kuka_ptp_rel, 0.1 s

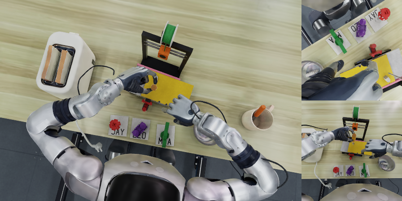R joints -36 -73 37 -35 -9 -12 30, 208 -54 174, -21 24 -95, 51 85 10, 34, tips -3 72 135, -1 121 133, -11 81 86, -26 81 86, -39 85 77. L joints -48 65 -38 -34 -41 39 -6, 280 24 228, -21 -81 -54, 97 -23 -2, 18, tips 4 81 131, 2 114 133, 12 82 88, 27 82 88, 40 86 80. Camera 132 14 819, 17 1 -98, 19 -98 2

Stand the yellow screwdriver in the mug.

R: PTP_REL {A1 0.00, A2 -0.39, A3 -0.38, A4 0.77, A5 0.70, A6 -0.86, A7 -0.07}
R: GRIP(32.7)
L: GRIP(0.0)
